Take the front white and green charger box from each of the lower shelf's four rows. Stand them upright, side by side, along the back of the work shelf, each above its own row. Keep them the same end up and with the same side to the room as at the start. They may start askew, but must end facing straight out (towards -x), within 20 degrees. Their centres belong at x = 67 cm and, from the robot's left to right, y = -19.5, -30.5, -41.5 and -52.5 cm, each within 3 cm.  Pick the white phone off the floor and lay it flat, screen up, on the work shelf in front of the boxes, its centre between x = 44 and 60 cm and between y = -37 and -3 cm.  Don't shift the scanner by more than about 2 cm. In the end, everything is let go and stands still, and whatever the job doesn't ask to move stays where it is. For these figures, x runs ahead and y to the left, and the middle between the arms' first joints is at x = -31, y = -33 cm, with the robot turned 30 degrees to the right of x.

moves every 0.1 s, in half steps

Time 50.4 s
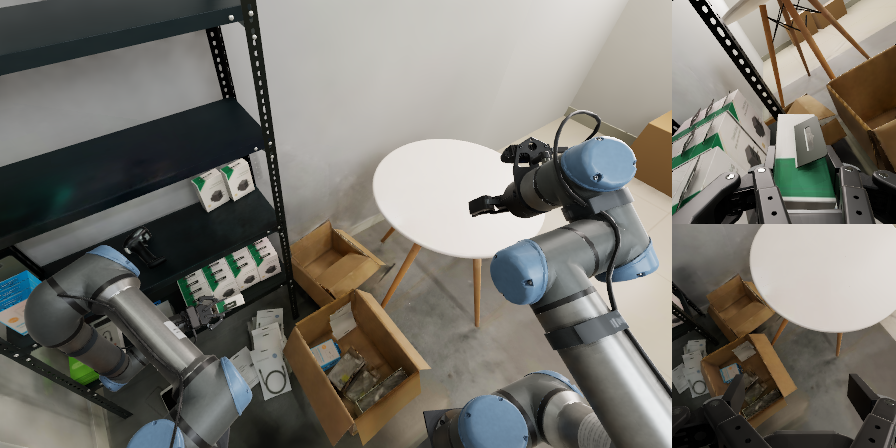C549 R588643379498586552600500504088 L391813413577528557539549422043

L513484489
L518476486
L518476486
L511484490
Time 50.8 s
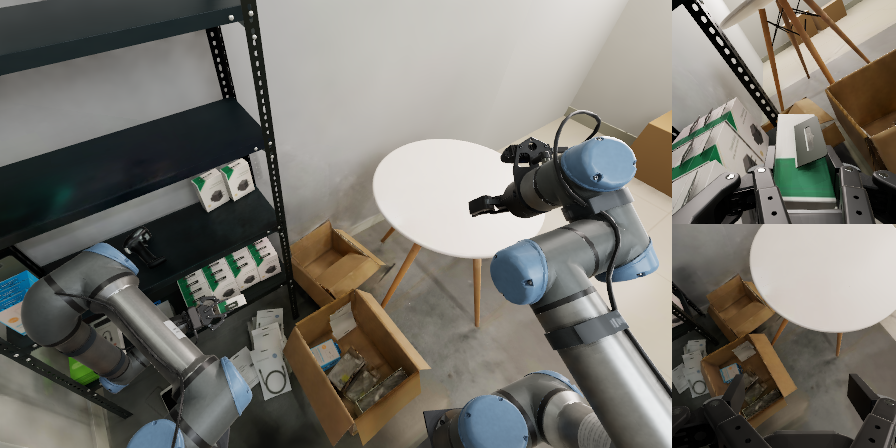C549 R588643379498586552600500504088 L394810411577528557540549422043

L505494497
hold
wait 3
L502486501499500498490
L510448501490500491490
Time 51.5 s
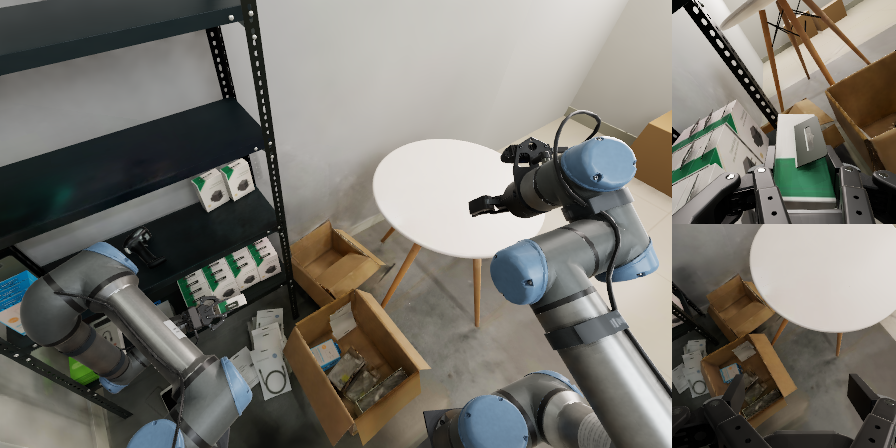C549 R588643379498586552600500504088 L395808411577528557540548422043

L525394500482498481490
L542348497474498473490
L558326491471496470490
L569322481467498469490
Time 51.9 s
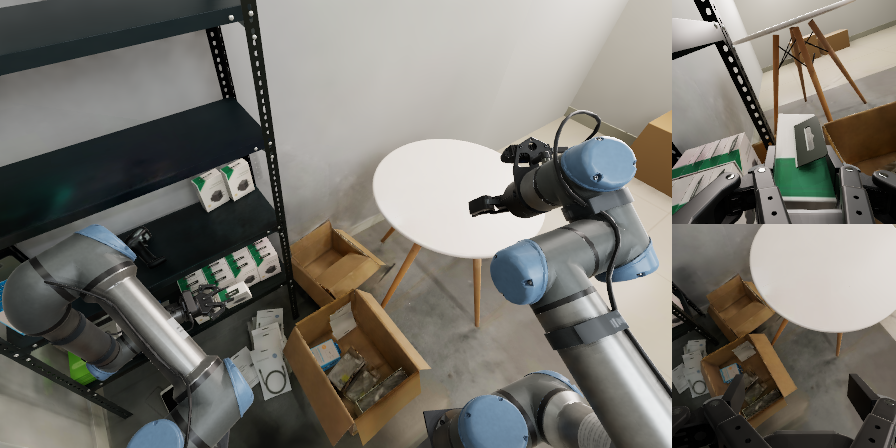C549 R588643379498586552600500504088 L403782410581524554548527416043

L571340473468498471490
L563370473476498475490
L545418479483498485490
L521462489491498494490
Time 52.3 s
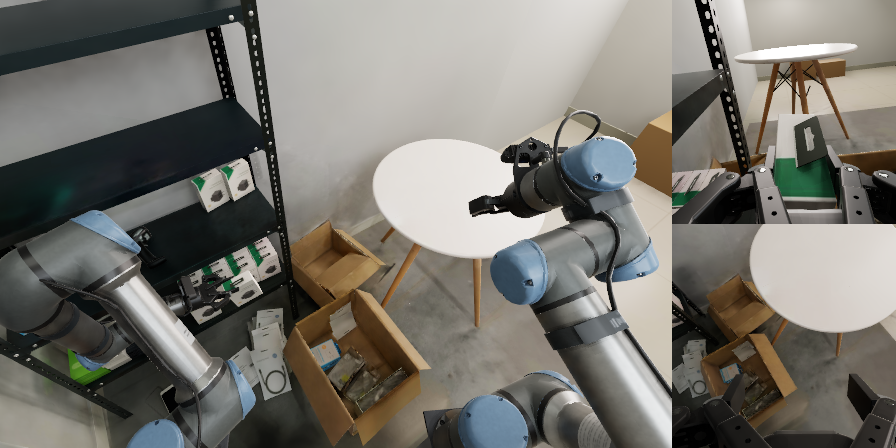C549 R588643379498586552600500504088 L413760405583520552551508414043

L505490495
hold
hold
hold
L489480510
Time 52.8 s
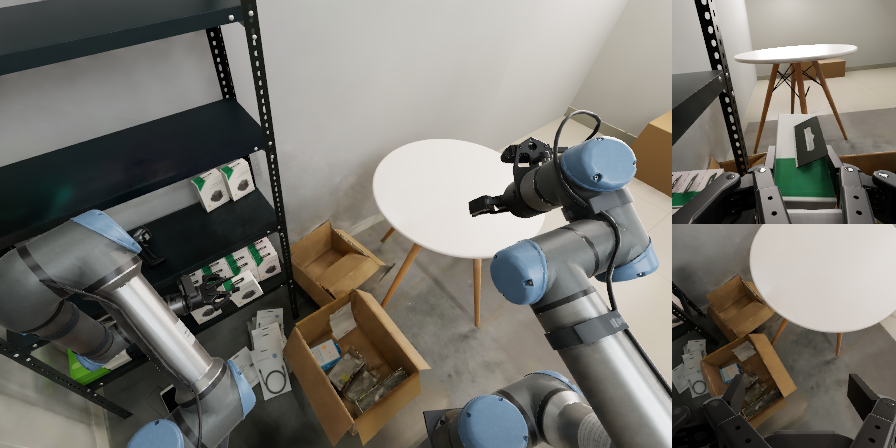C549 R588643379498586552600500504088 L413760405583520552551507414043

L464430534496498501490
L436358562489494501490
L426296576485490500490
L439266567484488500490
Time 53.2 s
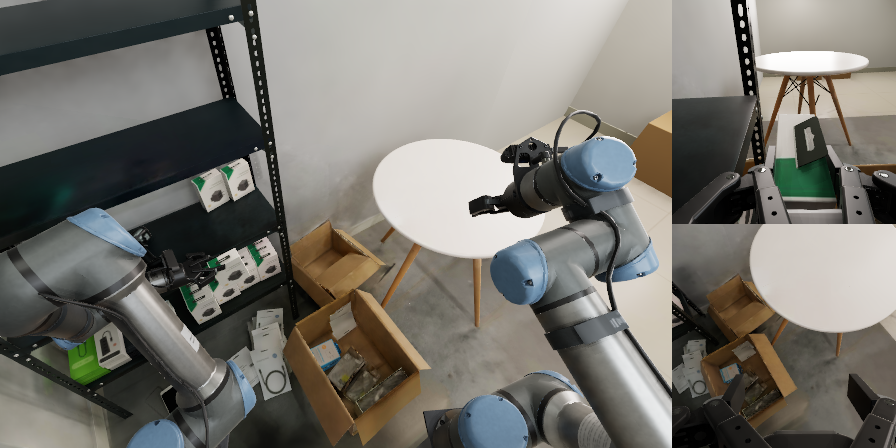C549 R588643379498586552600500504088 L403733415581524554555502416043

L459280547487488501490
L479342525489492501490
L493426511
L499482502
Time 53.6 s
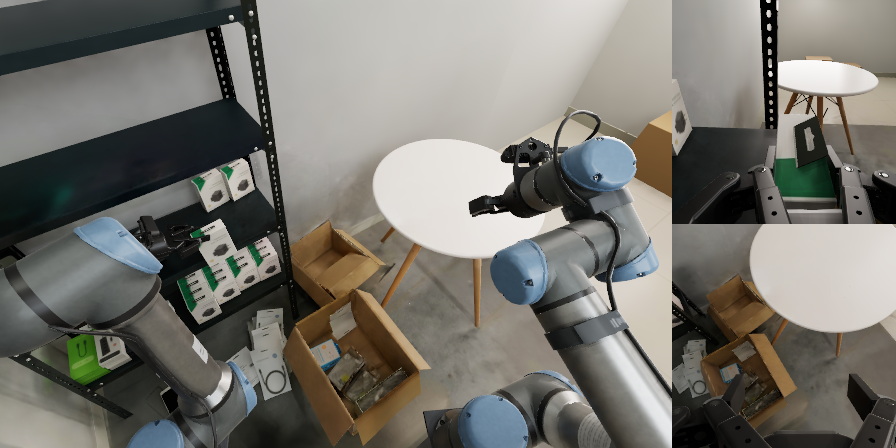C549 R588643379498586552600500504088 L399708420578528556559497419043

L502500501
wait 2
L488500513
L454500550499496502490
L408502600499492504490
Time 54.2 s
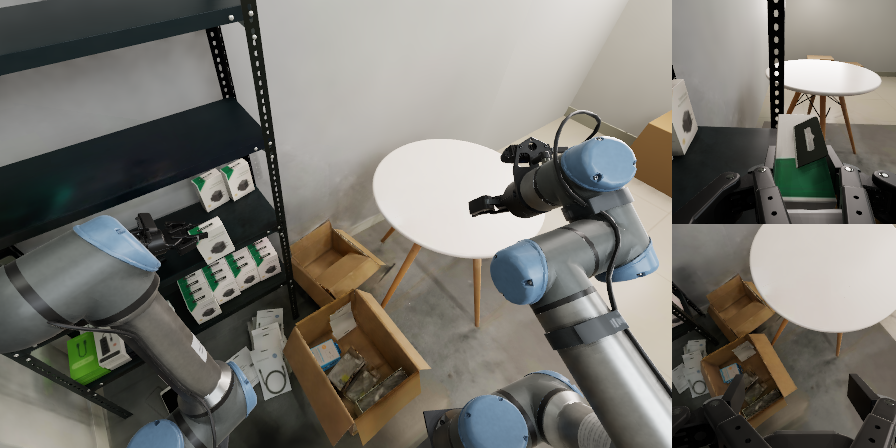C549 R588643379498586552600500504088 L394708425577528557560498420043

L371506646498488506490
L352510670498486506490
L352514678498484506490
L363518669499484504490
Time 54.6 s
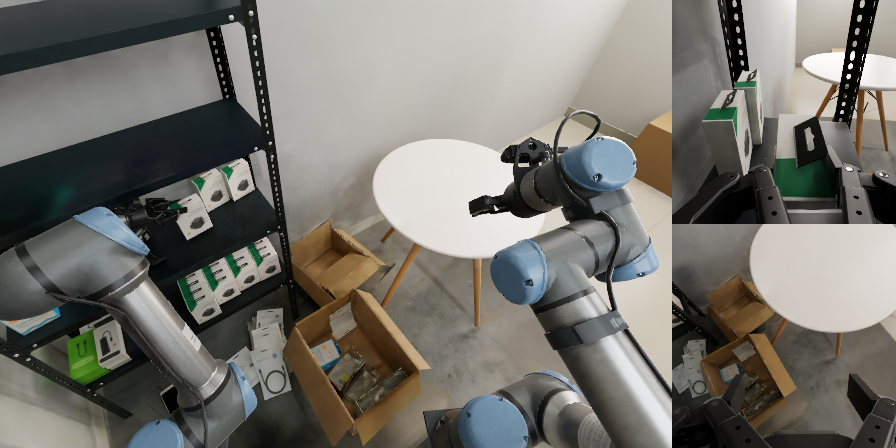C549 R588643379498586552600500504088 L368710455571532563567500426043

L387522648501486502490
L414522614502490501490
L450516572502494499490
L477508531
